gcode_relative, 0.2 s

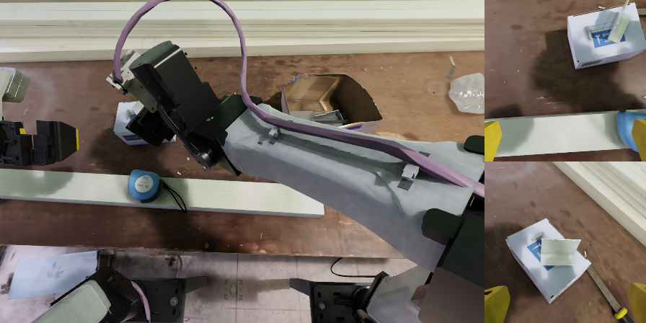R 346 175 190, 59 62 -51, 79 -58 22, 84. L 262 349 207, 56 -6 -83, -9 -100 1, 94. Camera 62 -3 552, 41 3 -91, 2 -100 -3

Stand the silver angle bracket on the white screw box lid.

M2
